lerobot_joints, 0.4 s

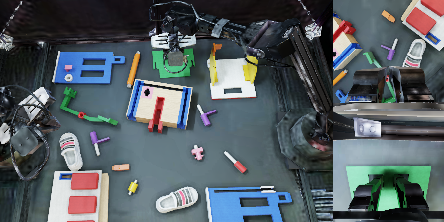R joints -40 45 -27 0 70 -131, 346 -49 12, 1 1 -100, 4 -100 -1, 19. L joints 1 -48 49 0 66 53, 9 271 195, 1 -38 -92, -59 74 -31, 0. Camera -231 -17 837, 39 0 -92, -3 -100 -1
{"right_j1.pos": -39.7, "right_j2.pos": 45.2, "right_j3.pos": -26.9, "right_j4.pos": 0.2, "right_j5.pos": 70.0, "right_j6.pos": -131.2, "right_grip.pos": 31, "left_j1.pos": 0.9, "left_j2.pos": -47.7, "left_j3.pos": 48.5, "left_j4.pos": 0.4, "left_j5.pos": 66.4, "left_j6.pos": 53.0, "left_grip.pos": 0}

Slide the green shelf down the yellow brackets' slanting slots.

{"right_j1.pos": -40.0, "right_j2.pos": 44.5, "right_j3.pos": -28.0, "right_j4.pos": 0.7, "right_j5.pos": 71.4, "right_j6.pos": -131.3, "right_grip.pos": 0, "left_j1.pos": 0.9, "left_j2.pos": -45.1, "left_j3.pos": 48.5, "left_j4.pos": 0.3, "left_j5.pos": 66.5, "left_j6.pos": 53.0, "left_grip.pos": 0}
